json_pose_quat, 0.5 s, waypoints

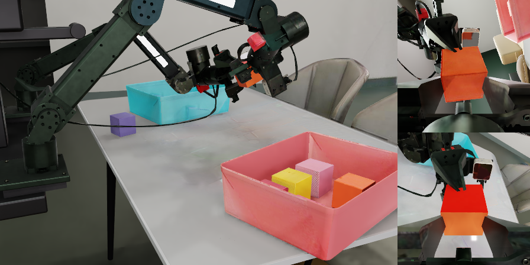R 533 -136 237, 28 82 -50, 91 -6 41, 51. L 536 -95 223, 25 -95 19, 40 -8 -91, 51. Camera -32 -1060 415, 39 87 -31, 91 -41 0
{"right": {"position": [0.533, -0.136, 0.237], "rotation": [0.184, -0.556, -0.662, -0.467], "gripper": 0.051}, "left": {"position": [0.536, -0.095, 0.223], "rotation": [0.238, 0.039, 0.636, -0.733], "gripper": 0.051}}

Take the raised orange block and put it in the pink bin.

{"right": {"position": [0.532, -0.136, 0.234], "rotation": [0.183, -0.559, -0.663, -0.463], "gripper": 0.010}, "left": {"position": [0.534, -0.097, 0.224], "rotation": [0.240, 0.039, 0.633, -0.735], "gripper": 0.097}}
